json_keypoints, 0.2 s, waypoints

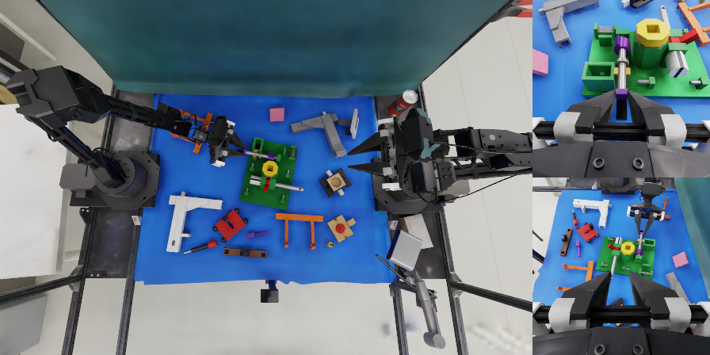R 5 -197 298, 2 81 -59, 100 -1 2, 25. L 102 82 56, -15 -85 -51, -98 18 0, 16. Camera -147 15 801, 21 -2 -98, 2 -100 2
{"right": {"points": [2.7, -294.2, 369.1, -17.3, -197.0, 297.9, 27.8, -197.6, 298.6]}, "left": {"points": [120.1, 183.3, 116.8, 84.3, 84.8, 55.7, 119.3, 78.4, 55.8]}}

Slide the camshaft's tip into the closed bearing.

{"right": {"points": [2.7, -294.1, 369.1, -17.5, -197.0, 297.8, 27.9, -197.6, 298.6]}, "left": {"points": [119.9, 176.2, 117.0, 91.7, 76.3, 56.0, 111.3, 72.6, 56.2]}}
